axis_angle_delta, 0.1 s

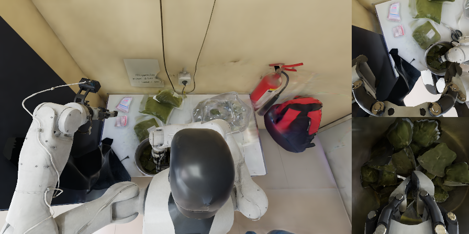R 222 146 67, -31 11 -95, -10 98 14, 0. L 354 349 508, 53 -13 -84, -25 -97 0, 120. Camera 15 55 1183, 41 -2 -91, -2 -100 2

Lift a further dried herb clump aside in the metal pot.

right position: 0.5 -0.1 1.7; rotation: -0.61 -0.57 -0.55 0.8
